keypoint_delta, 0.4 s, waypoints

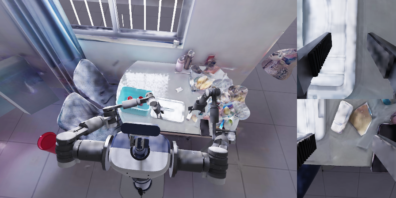R 424 1295 650, -5 100 1, 99 5 -10, 75. L 152 1373 665, 37 93 -7, -18 0 -98, 50. Camera 1428, 2 85 52, 100 -2 0

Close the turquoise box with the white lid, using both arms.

R465576613488486550485503538 L500500500501500505499500496
